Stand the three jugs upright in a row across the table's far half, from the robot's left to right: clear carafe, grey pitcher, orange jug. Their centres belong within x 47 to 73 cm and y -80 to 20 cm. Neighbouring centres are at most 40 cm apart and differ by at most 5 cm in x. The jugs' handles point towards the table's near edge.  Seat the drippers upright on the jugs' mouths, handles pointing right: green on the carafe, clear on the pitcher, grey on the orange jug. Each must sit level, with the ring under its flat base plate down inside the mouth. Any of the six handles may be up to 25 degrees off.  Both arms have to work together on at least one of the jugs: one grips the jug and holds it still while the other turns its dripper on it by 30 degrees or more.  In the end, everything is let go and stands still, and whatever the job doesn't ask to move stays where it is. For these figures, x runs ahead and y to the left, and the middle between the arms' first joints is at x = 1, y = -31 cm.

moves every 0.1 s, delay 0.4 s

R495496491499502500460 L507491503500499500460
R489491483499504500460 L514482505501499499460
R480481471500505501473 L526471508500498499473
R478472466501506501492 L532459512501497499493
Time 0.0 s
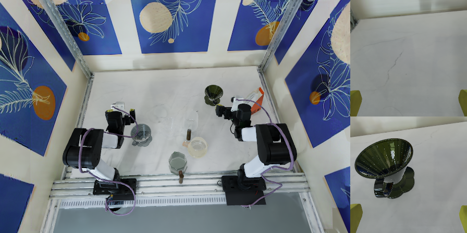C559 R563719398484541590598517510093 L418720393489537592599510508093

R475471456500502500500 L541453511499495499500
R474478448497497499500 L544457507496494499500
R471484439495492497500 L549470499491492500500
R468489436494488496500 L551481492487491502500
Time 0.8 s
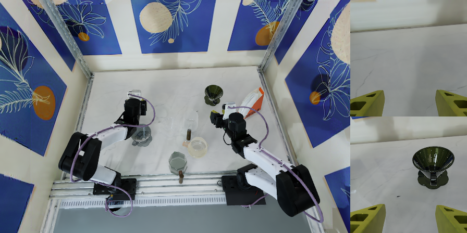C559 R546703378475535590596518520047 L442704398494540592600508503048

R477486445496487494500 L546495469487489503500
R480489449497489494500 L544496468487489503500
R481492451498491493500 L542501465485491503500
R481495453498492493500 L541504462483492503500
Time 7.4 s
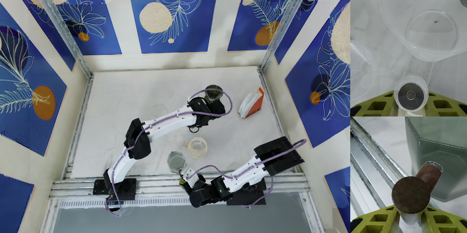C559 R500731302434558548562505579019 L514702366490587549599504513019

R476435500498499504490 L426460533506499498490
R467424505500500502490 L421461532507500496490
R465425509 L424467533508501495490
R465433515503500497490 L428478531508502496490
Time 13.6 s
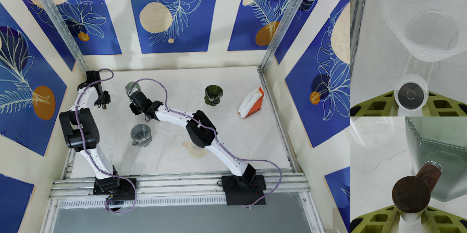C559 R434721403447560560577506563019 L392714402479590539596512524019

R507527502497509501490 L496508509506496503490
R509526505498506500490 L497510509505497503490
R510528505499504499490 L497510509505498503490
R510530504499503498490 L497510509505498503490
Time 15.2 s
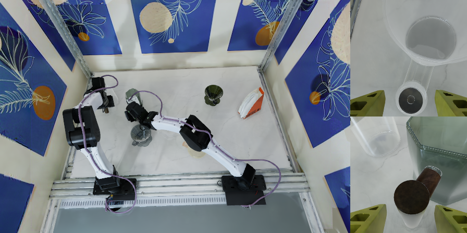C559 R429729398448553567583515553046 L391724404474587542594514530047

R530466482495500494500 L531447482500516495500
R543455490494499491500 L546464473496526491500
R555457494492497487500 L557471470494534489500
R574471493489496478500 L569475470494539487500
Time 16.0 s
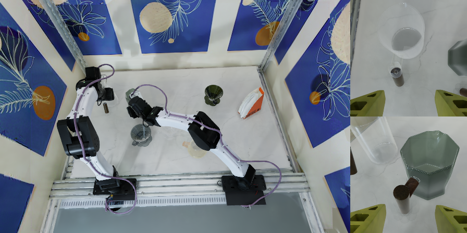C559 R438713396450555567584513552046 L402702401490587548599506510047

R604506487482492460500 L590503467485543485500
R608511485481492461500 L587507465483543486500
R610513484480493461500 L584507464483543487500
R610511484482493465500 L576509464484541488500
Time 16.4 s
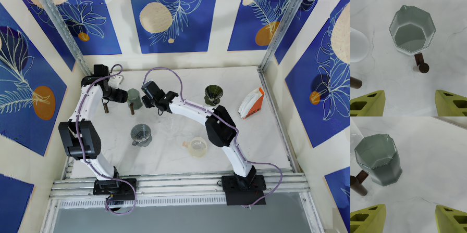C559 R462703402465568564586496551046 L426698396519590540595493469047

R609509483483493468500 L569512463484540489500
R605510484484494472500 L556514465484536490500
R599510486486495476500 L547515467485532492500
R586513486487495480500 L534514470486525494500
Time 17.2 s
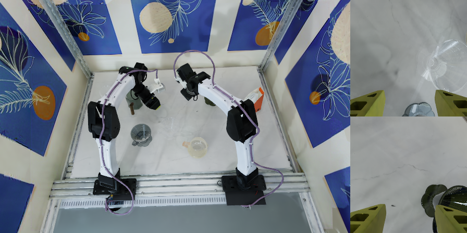C559 R517704411503585552574463556046 L470707388548587492545468416047

R521508479491497494500 L504495483493503497500
R515505479492498496500 L504496484493503498500
R514504479492499496500 L504496484492503498500
R515505478492499496500 L504496484492502498500
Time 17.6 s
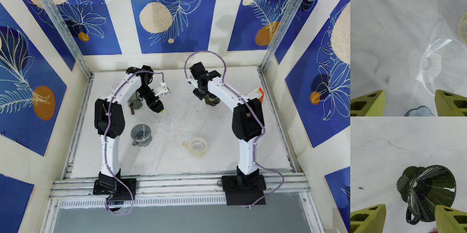C559 R531707413512587549569458559046 L474710386548586483534464413047

R515504478492499497500 L504496484492502498500
R514505478492499497500 L504498483492502498500
R514505478492499497500 L504498483492502498500
R515505478491500497500 L504498483492502498500
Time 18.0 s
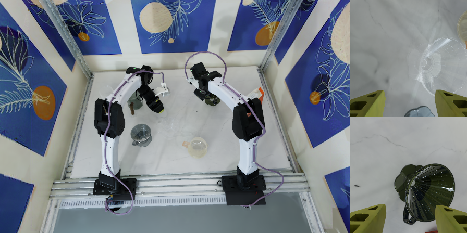C559 R533708413513587548567457560046 L474710386548586483533464413047

R515505477491500497500 L504498483492502498500
R515505477491500497500 L504498483492502498500
R515505477491500497500 L503498485493502498500
R515505477491500497500 L502499488494501499500
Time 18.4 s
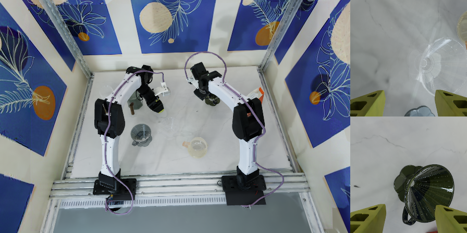C559 R533708413513586549567456560046 L474710386548586483533464413047

R515505477491500497500 L501500492496501500500
R514505478491499497500 L500501495497500500500
R510506480492499497500 L500501496
R506507484493499498500 L500501497
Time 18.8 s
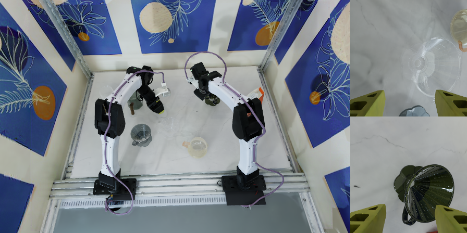C559 R533708413513586549567456560046 L475709384549585480532461414047

R503508486493499498500 L500502497
R503508487493499498500 L500502497
R503507488494499498500 L500502497
R502507489494499498500 L500502497
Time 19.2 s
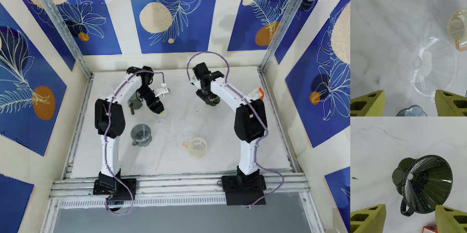C559 R536707411514587547567456560046 L475709382550584478531459414047

R502507489494499498500 L500502497
R502507489494499498500 L499502497
R502506489494499498500 L499502497
R502507489494499498500 L499502498
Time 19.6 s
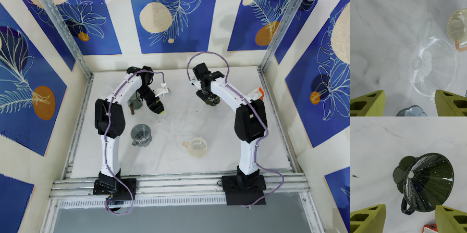C559 R536707410514587547567457561046 L475709382550584478531459414047

R501506491495499499500 L500502498
R501505493496499499500 L500502498
R500505493496499499500 L500502498
R500505493496499499500 L499502499
R501523496493497500500 L504509496500498500500
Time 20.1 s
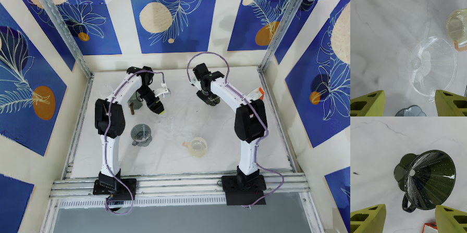C559 R536707409515588545566457562046 L475709382550584477531459415047

R501540499490496501500 L509516493501496499500
R502548503490496501500 L513522493501495499500
R502551508492497501500 L517516500505495498500
R499549508493497501500 L517506508509495497500
R497544508495497501500 L515504510509496497500
R496538507496497502500 L513503509508496497500
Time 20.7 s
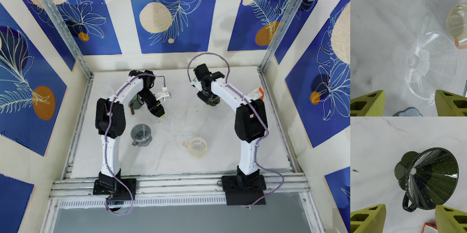C559 R538710409515589543565458563046 L476715378548583472532454417047

R497536507496498502500 L512504508507496497500
R498537506495498502500 L510508506506497498500
R498538505495499501500 L510510505505497498500
R498538504495499501500 L510509506505497498500
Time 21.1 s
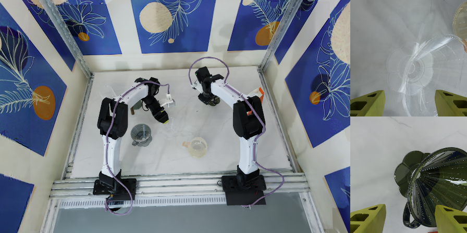C559 R539718412515590541564460565046 L480723376548583472533453418047

R498537502495498501500 L510509506504497499500
R498533501495498501460 L507505507504497499460
R498529499494499501460 L505502507503497499460
R497526498494499501474 L502502507503497499474
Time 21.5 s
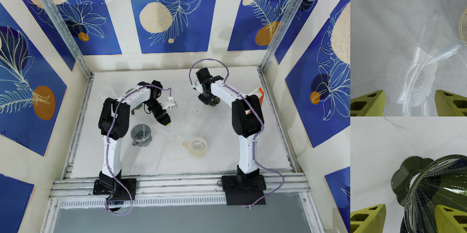C559 R540722414514590542565460565046 L482728375548583473534454418047

R496525497494499501495 L501502506502498499493
R496524497494499501500 L501501505502498499494
R497525497494499501500 L501501505502498499494
R497525497494499501496 L501501505502498500494
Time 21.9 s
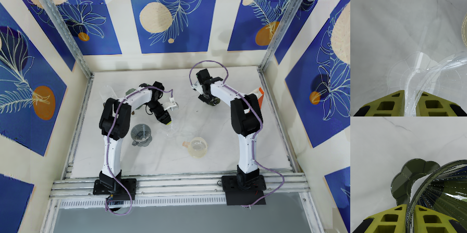C559 R540725416514590542564460565005 L484729375549583475534455417008

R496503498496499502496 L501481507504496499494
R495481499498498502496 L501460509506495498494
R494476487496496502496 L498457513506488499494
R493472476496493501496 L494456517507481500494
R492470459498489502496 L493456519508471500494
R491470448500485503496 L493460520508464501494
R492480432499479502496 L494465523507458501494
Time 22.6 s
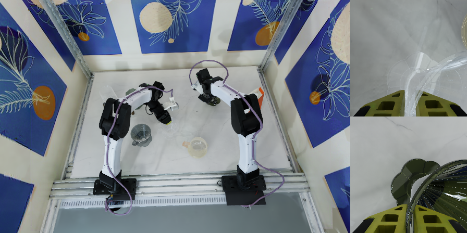C559 R540724415514590541564460566005 L484728375549583475535455418008

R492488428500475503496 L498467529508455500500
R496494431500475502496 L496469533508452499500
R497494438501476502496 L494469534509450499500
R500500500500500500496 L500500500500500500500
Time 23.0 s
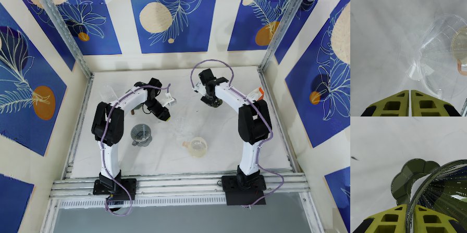C559 R541714403510590542559461571005 L483719375552584487554456428000

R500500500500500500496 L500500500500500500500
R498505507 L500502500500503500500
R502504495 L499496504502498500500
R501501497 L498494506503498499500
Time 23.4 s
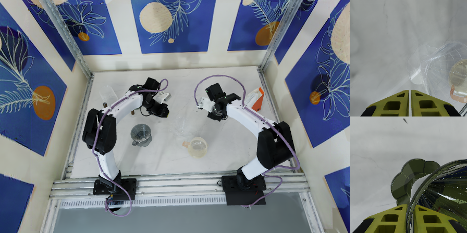C559 R544711380502591542543461581005 L482714378550586506578458453000

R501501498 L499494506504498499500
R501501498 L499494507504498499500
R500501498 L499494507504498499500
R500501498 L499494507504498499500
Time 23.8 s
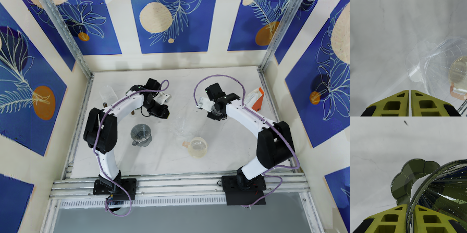C559 R543712382502591542543461582005 L482716376550587501576457452000

R501501498 L503488507504503497540
R501501498 L508482507505509496540
R500501498 L511477509506516495533
R500501498 L512477512507521496509
R500501498 L510484511506525497500
R501501498 L508489508505528499500
R501501498 L507492504505527499500
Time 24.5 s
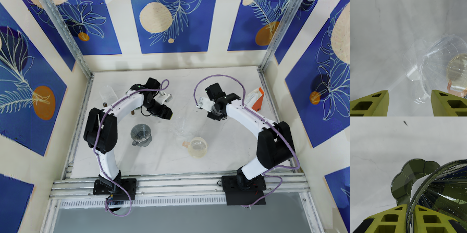C559 R543711382502591542543461582005 L483714376552586499573456449041

R501501498 L507492501505526499500
R500502498 L505497499504520499500
R500502498 L503501501504515499500
L501503499502510499500
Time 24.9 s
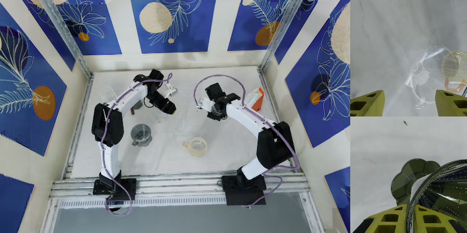C559 R543711382502591542543461582005 L487709381554584494560457432047

L501502500502506500500
L502499502502504499500
L502497503502502499500
L502497503
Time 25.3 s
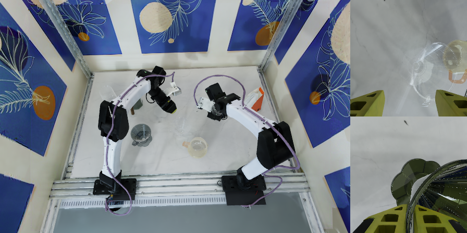C559 R543712382502591542543461582005 L489708383552584486544459420047

L502498503
L502498503
L502498503
L502498503
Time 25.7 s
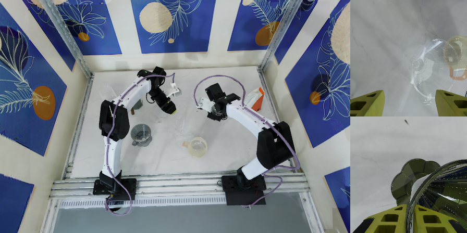C559 R543712381502591542543461582005 L489709382552584484541460418047

L502499502
L501499502
L501499502
L501499502
L501499502
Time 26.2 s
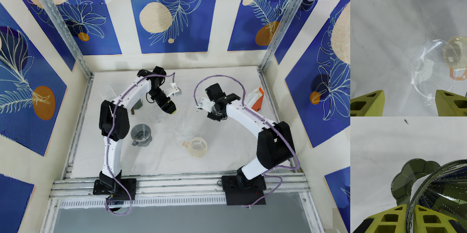C559 R543712381502591542543461581005 L489708382552584485540460418047

L501499502
L501499502
L501500502
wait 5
R501498488498496500496 L506513497499500500500
R503496475497491501496 L512526493497501500500
R502493465496487502496 L515534491
R499491460495483503496 L515537492498500501500
R495502470495484503496 L513531497
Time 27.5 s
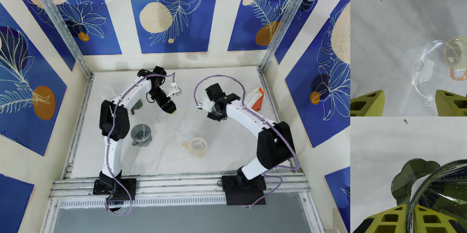C559 R543712381502591542543461581005 L489708383552584485540460417047

R493515478495487503496 L512524502502497501500
R492518487495490502496 L510521504502497501500
R491513494496492502496 L508522502502497501500
R489502502500494503496 L506524501501496502500
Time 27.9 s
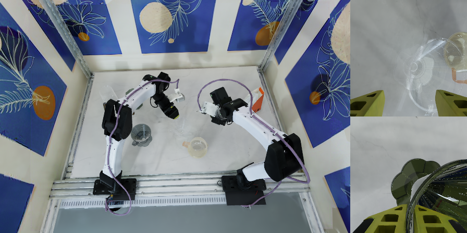C559 R546708373499590543538461584005 L493717379550584479537457418047

R489500504500495504496 L506524501501496503500
R489500504500495504496 L506522502501497503500
R489500503500495504496 L505521502502497503500
R490500503500495503496 L501517502502497503460
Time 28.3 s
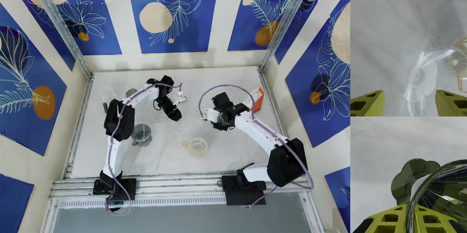C559 R547712367497592538533464587005 L496722378551584480537458417047

R490500503500495503496 L498514502501496503460
R490500504500495503496 L498510504502496503473
R490500504500495503496 L497510504501497503494
R490500503500495503496 L497510504502497503495
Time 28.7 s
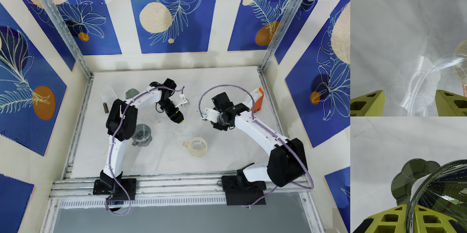C559 R547712368497592538533465588005 L499726378551584480537458417038

R490500504500496503496 L496510504502497503495
R490500503500496503496 L496510504502497503495
R490500503500496503496 L496489505504496502495
R490500503500496503496 L495467507505495502495
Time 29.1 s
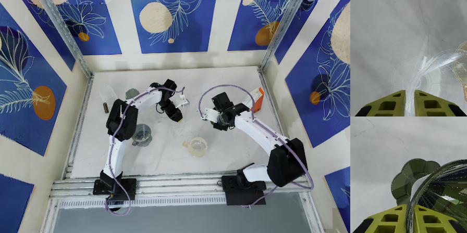C559 R547712368497592538532464588005 L499726377552583480537457418006

R490500503500496503496 L487461512506487502495
R490500504500496503496 L481457517507479501495
R490500503500496503496 L476454516506469500496
R492500503500496503496 L473455517505462499495
R493500503500497502496 L472458522506457498496
R494500503500497502496 L473460526506454497496
R495500503 L470461529507452497496
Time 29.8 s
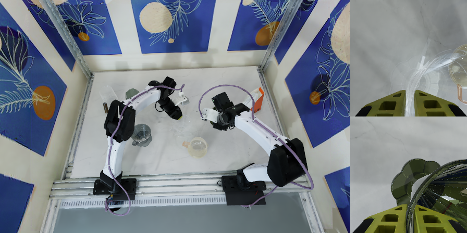C559 R546712368496592539532465588005 L498721378551584485545459421006

R495500503 L468461532507450496496
R495500502 L463460534508449496496
R495500502 L459459535508449496496
R496501502 L454456535508449496496
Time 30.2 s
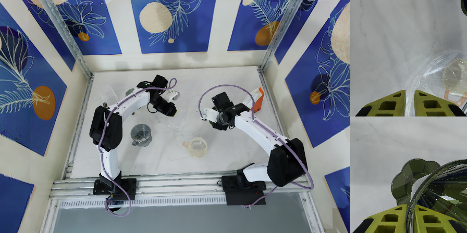C559 R545712368495592539531465588005 L491713379552585501567459438006

R497501502 L450454534508448497496
R497501502 L446454534509448497496
R497501502 L444453533509449497496
R497501502 L441459535508449499496
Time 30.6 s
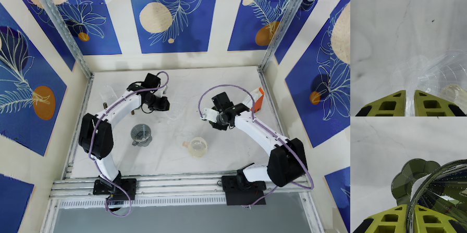C559 R545712368494592539531465588005 L482705383547586522587460471006

R497501502 L440464536507448500496
R497501502 L439466533507448501496
R497501502 L439470530506448501496
R498501502 L439476528505448502496
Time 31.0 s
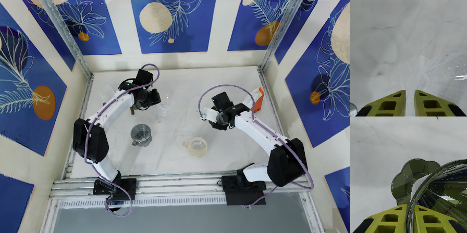C559 R545712368493592539531465588005 L469698391531586541590460516006

R498501502 L439481525505448502496
L440485522505448502496
L441487519506448503496
L446491517506450503496
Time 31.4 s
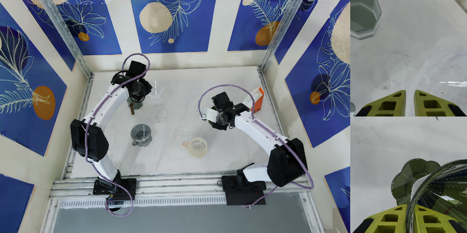C559 R545712368493592539530465589005 L457690398513585551578459548006

L451495514506451503496
L457498510506456503496
L461500508506460504496
R500498501 L467502505506467504496
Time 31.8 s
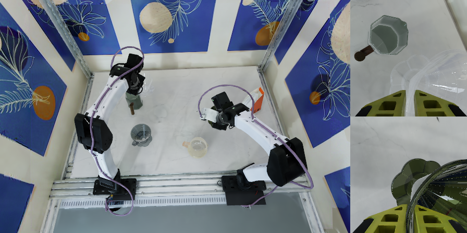C559 R544712368492592538530465589005 L443688406488586550547460579006

R500498501 L471503505507473504496
R500498501 L475499503507480505496
R500498501 L478494503507485506496
R500498501 L479492503506489506496
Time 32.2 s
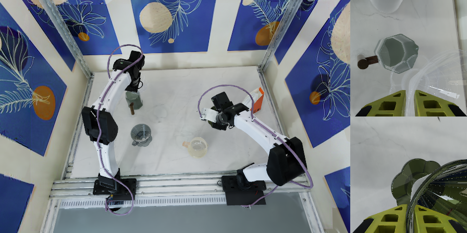C559 R544712368493592538530466589005 L437690409474587543519461590006

R500498501 L480492503505491507496
L480492503505492507496
L480492503505492507496
R500498501 L480491503506492507496
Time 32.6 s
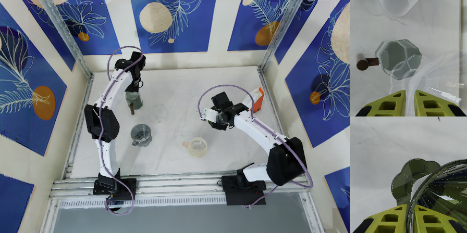C559 R544712368492592538530466589005 L435693410469587539504460592006

L480491503505492507496
L480491503505492507496
L481491502505493507496
L481491503505493507496
L480491503505493507496
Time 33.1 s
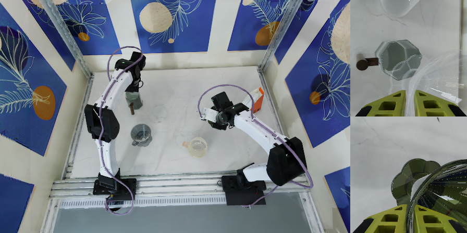C559 R544712368492592538530465589005 L435693410469587539503460592006

L480491503505493507496
L481491503505493507496
L481491503505493507496
L480491502505493507496
L480491503505493507496
L480491502505493507496
L480491502505493507496
L480491502505493507496
L480491502505493507496
L480491502505493507496
L482492502505493506496
L487493502504495505496
L492493502504497504496
L495493502503498503496
L496493502503498502496
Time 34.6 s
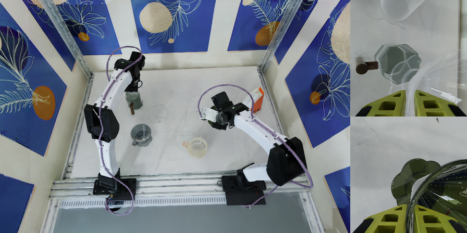C559 R544712368492592538530465589005 L434693410467586539502459591006

L497494502503498502496
L497493502503498502496
R501506499 L495488499505502502496
R502513499 L493482496507506502496
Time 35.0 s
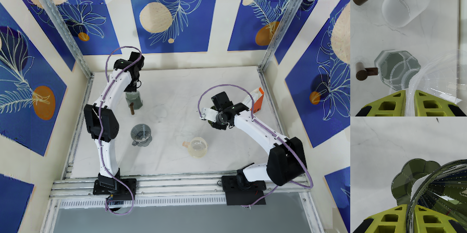C559 R544712368492592538530465589005 L431693410463585538500459591006

R502522498498500499496 L492483492508508501496
R502531496496500498496 L493476493510509499496
R503535495495500498496 L495478497511510498496
R503535495496500498496 L497487499510511498496
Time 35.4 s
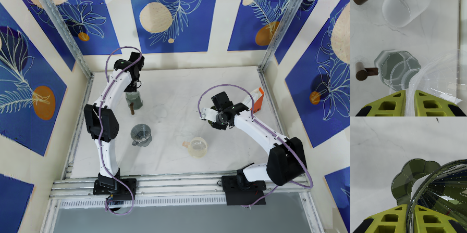C559 R544712369492592539530465589005 L431694410463585538500459591006

R503531496 L500496502508509499496
R503529497 L503498506507507499496
R503525497 L505496511508505499496
R503522496 L505495510508504498496
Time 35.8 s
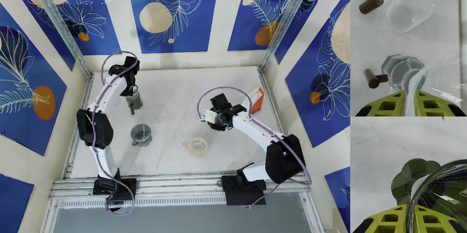C559 R544717369493593537529466589005 L427694405464584542505457590006

R503518496498500499540 L504497509508503498496
R503515496498500499540 L504498507507503498496
R504513495498500499530 L504498508507503499496
R504512493498500499506 L504498508507503499496
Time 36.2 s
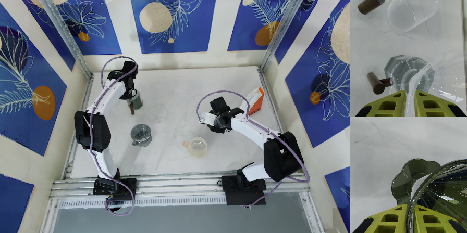C559 R544722369493593537529466590005 L426698404466583543509457590006

R505497490 L504497508507503499496
R505481488499501500500 L504497506506503499496
R507467483499502500500 L504492507506503499540
R508455481499503500500 L504491504505503499540
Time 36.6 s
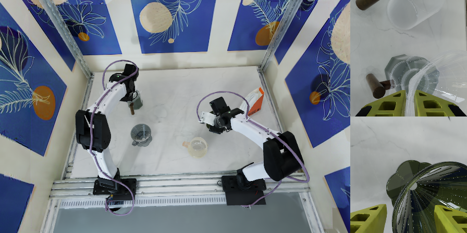C559 R543722370492592539529465589045 L427702404466583544509457590006

R518460482496510501500 L502493503503502500530
R527471481492517502500 L500495501502501500505
R537481482490525505500 L508476498504501500500
R542484484491531507500 L515458495505502500500
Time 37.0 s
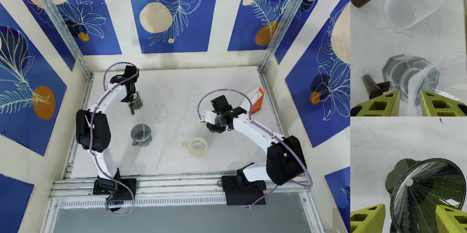C559 R544714369490590542530462588047 L427704406466582546509455589031

R547479489494535510500 L517446491505502501500
R550473493496537511500 L517439489506501501500
R557473500497538512500 L527451482503508501500
R559476504497537512500 L536464478500514500500
